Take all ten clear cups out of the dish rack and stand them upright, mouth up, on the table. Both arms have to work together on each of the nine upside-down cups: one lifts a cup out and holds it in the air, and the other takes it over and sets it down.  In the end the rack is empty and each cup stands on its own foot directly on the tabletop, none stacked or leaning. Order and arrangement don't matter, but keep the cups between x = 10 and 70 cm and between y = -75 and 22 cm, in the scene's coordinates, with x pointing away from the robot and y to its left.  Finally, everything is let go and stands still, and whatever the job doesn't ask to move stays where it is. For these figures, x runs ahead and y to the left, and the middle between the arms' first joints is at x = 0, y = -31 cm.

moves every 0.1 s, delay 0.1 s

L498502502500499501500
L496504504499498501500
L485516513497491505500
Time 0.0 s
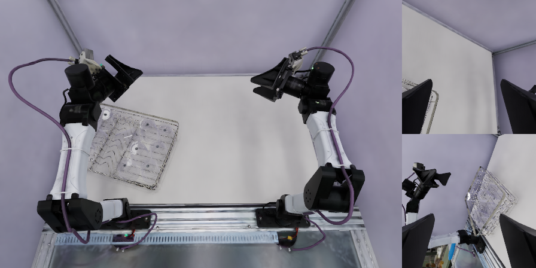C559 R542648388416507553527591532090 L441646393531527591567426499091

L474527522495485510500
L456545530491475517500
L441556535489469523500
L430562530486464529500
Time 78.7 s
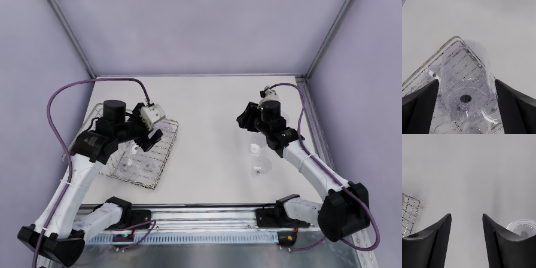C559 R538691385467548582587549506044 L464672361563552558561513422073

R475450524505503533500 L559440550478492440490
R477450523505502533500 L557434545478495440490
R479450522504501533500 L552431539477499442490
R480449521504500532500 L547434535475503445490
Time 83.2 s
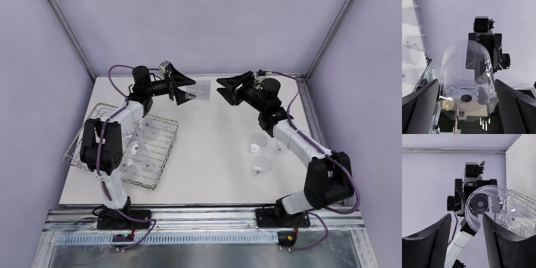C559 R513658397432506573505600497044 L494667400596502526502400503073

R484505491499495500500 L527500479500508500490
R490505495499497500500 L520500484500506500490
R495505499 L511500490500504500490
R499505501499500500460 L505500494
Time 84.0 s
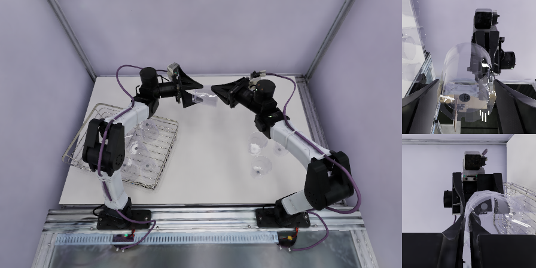C559 R509659395429507570506600496006 L500667395598502520502400503070

R499502501500500500495 L503501496500501500460
R499502501 L503500497
R499502501 L503500497
R499502501 L503501497
R499502501 L503500497
R500502501 L502501498500501500521
R500502501 L502500498500501500521
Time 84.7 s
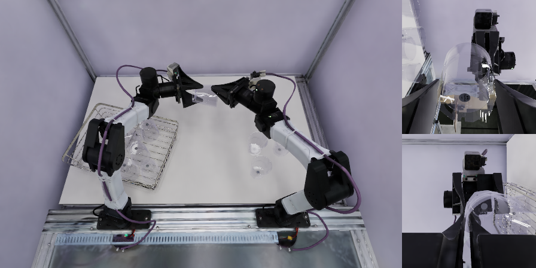C559 R509659395429507570506600496006 L500667396598502521502400503070

R507502505500502500495 L493500504500499500520
R515499509500504500495 L481500513500495500500
R526496514501507500495 L464500525500490500500
R535497519501510499495 L453500532500487500500
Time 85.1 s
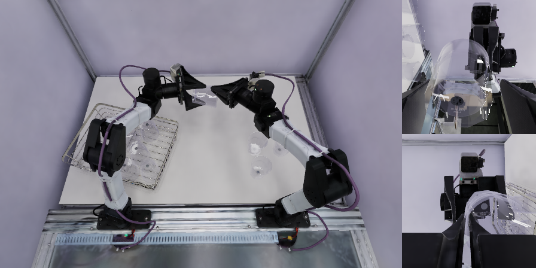C559 R510660396429508570506600495006 L502667394598502519502400502089

R534505521502510494495 L455499529501486500500
R528513519503510488495 L462497522503487501500
R522529518504509477495 L471492510508484505500
R521541519504509467495 L474487504513479509500
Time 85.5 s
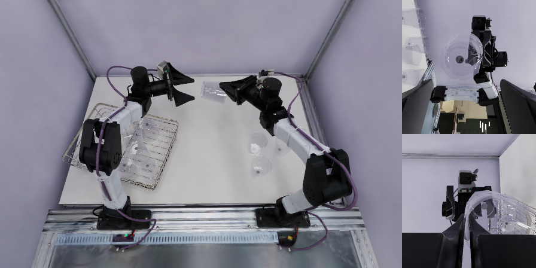C559 R518663402435510576511599496006 L491668401595503530502400503089

R527551519504509458495 L468487497517473517500
R532556518503508452495 L462491495520468523500
R537558512502505447495 L452505492519465530500
R540559508501502444495 L445521490517464535500
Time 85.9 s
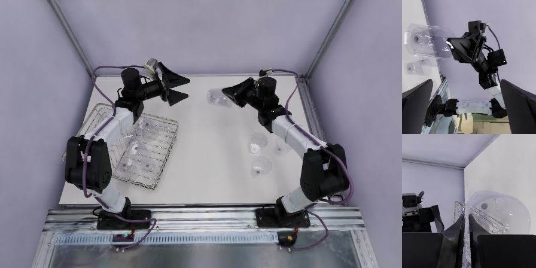C559 R523679407448531580549587498006 L484659394585507553519403483089

R544558501499497442495 L436538486513465541500
R547557496497494441495 L430548482510466545500
R550554490494490441495 L423556475506468549500
R552551486492487441495 L418561468504470552500
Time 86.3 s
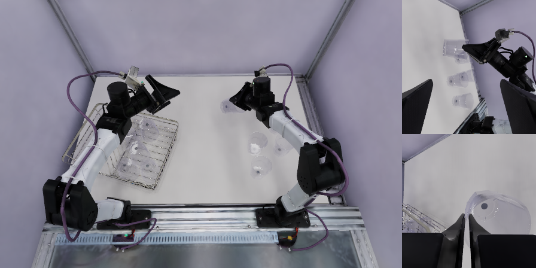C559 R532694408463551578581558500006 L472663386564520575552417478089

R550550483489485445495 L413565461500473555500
R547549482486484449495 L409567454496476558500
R539546483485487460495 L415568456491480555500
R531541485486490470495 L422568459486483551500
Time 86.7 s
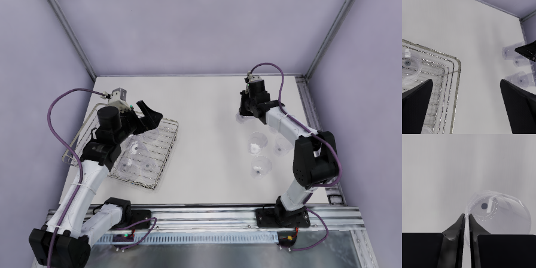C559 R542709405481570569598516510006 L451676371531536588587452489089

R523527488489494480495 L441567474481488540500
R517514491493497487495 L456564485477492531500
R513503493496499491495 L472556496477495521500
R511497495498500493495 L482549500479497514500
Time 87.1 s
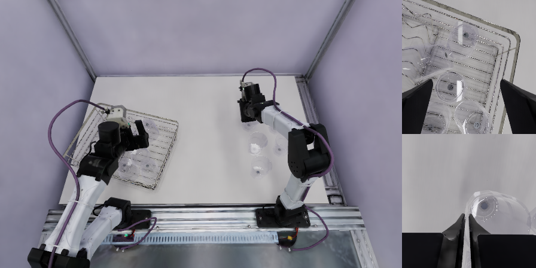C559 R547720403489579560598500517006 L436693363506556583599487502089

R510496496498501494495 L487535501485497509500
R510496496498501495495 L489523500490497506500
R510496495498501495495 L490514500494497504500
R509497495498501495495 L491509500496497503500
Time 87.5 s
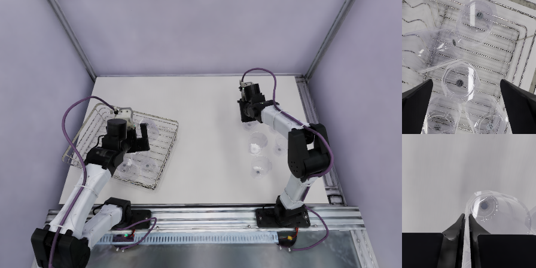C559 R547720403490579560598499518006 L435701363502565576600493502089

R509497495498501496495 L491508500496497502500
R507497497499501497495 L491508500496497502500
R504497498 L492509500496497502500
R502497499 L492508500496496502500
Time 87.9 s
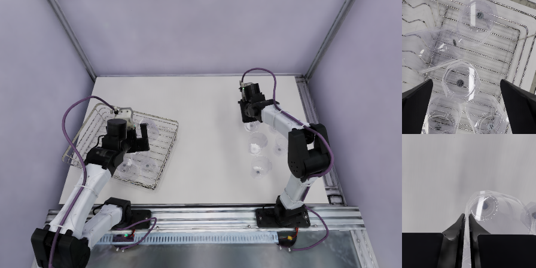C559 R549720402493581558598496518006 L435701363502565576600494502089

R500496500 L493508500497497502500
R500496501 L494505500498497502500
R499496501 L495502500
R499496501 L496501500
